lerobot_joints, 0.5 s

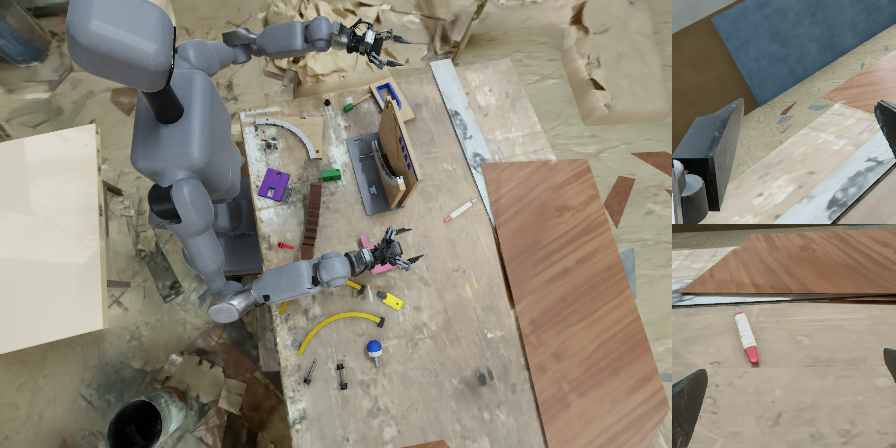R joints -49 44 31 101 45 -35 -8, 659 -334 154, 92 26 -29, 28 -96 1, 88. L joints 37 -40 -19 -101 -26 10 14, 675 276 290, 92 -39 6, -32 -83 -46, 66. Camera 379 -507 1088, 3 26 -96, 100 -8 1
{"right_j1.pos": -49.4, "right_j2.pos": 43.7, "right_j3.pos": 31.1, "right_j4.pos": 100.8, "right_j5.pos": 44.9, "right_j6.pos": -34.6, "right_j7.pos": -8.3, "right_grip.pos": 100, "left_j1.pos": 37.4, "left_j2.pos": -40.5, "left_j3.pos": -18.6, "left_j4.pos": -101.5, "left_j5.pos": -26.3, "left_j6.pos": 10.4, "left_j7.pos": 13.8, "left_grip.pos": 75}

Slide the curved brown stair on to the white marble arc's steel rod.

{"right_j1.pos": -49.4, "right_j2.pos": 43.7, "right_j3.pos": 31.1, "right_j4.pos": 100.8, "right_j5.pos": 44.9, "right_j6.pos": -34.6, "right_j7.pos": -8.3, "right_grip.pos": 100, "left_j1.pos": 32.0, "left_j2.pos": -39.4, "left_j3.pos": -12.9, "left_j4.pos": -102.5, "left_j5.pos": -14.2, "left_j6.pos": -2.0, "left_j7.pos": 16.8, "left_grip.pos": 74}
